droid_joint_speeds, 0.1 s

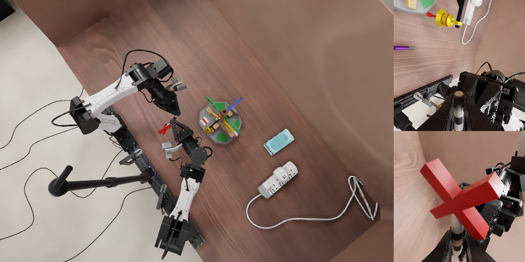R joints 37 80 41 37 -54 -83, 224 87 274, 0 100 -3, 17 3 98, 9. L joints -1 79 73 -72 59 -25, 257 109 272, 12 -86 -50, 26 -46 85, 10. Camera 181 -132 1406, 8 12 -99, 81 -58 0

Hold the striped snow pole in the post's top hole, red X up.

[0.00, 0.00, 0.00, -0.01, 0.00, 0.01, 1.00, 0.00, 0.02, 0.02, -0.02, 0.01, 0.00, 0.61]
